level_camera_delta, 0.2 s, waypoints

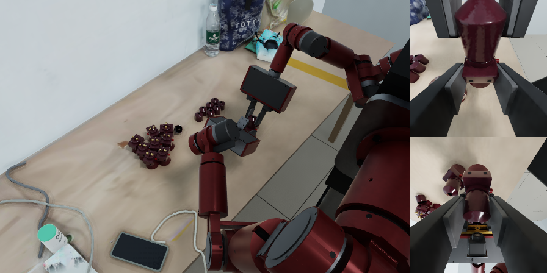R 153 751 683, -33 87 -36, 75 1 -67, 28. L 134 793 662, 55 56 62, 74 0 -67, 33. Camera 895, 0 78 63, 100 0 0

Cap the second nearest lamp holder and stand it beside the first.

R503502497499519500488 L505501496500487499487
